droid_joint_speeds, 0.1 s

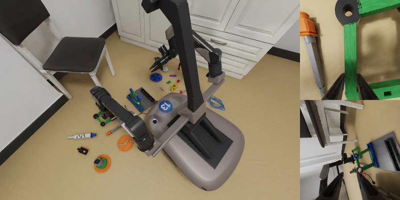R joints 11 132 -42 -66 56 52, 346 -118 316, 21 91 -37, -26 -31 -91, 29. L joints 2 165 -105 3 -10 -78, 362 317 42, -3 -16 -99, 98 -19 0, 23. Camera -182 429 1061, 38 -38 -85, -71 -71 0

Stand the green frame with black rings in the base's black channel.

[0.00, 0.00, 0.00, 0.00, 0.00, 0.00, 0.70, 0.00, 0.00, 0.00, 0.00, 0.00, 0.00, 1.00]
